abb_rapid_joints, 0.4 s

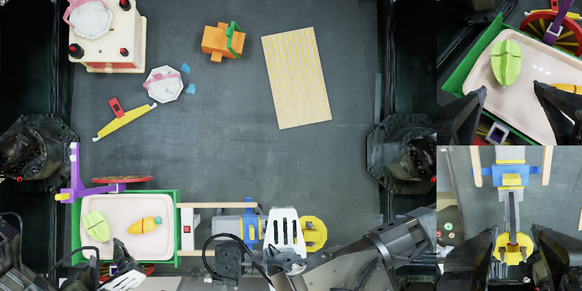R joints 24 7 -11 0 93 24, -162 -109 229, 0 0 -100, 100 2 0, 39. L joints -49 24 -5 8 118 -176, -212 252 149, 63 38 -68, 57 -82 7, 56. Camera -3 0 852, 3 1 -100, 0 -100 -1
T_ROB_R: MoveAbsJ [23.8,7.3,-11.3,-0.1,92.6,23.5], vmax, fine, tool0;
T_ROB_R: g_MoveTo 38.7;
T_ROB_L: MoveAbsJ [-49.3,24.3,-5.4,7.8,118.1,-176.0], vmax, fine, tool0;
T_ROB_L: g_MoveTo 56.2;

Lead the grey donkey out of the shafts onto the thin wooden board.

T_ROB_R: MoveAbsJ [24.0,7.3,-8.0,-0.3,89.3,23.8], vmax, fine, tool0;
T_ROB_R: g_MoveTo 39.2;
T_ROB_L: MoveAbsJ [-49.5,23.7,-3.4,7.7,117.1,-175.6], vmax, fine, tool0;
T_ROB_L: g_MoveTo 56.5;
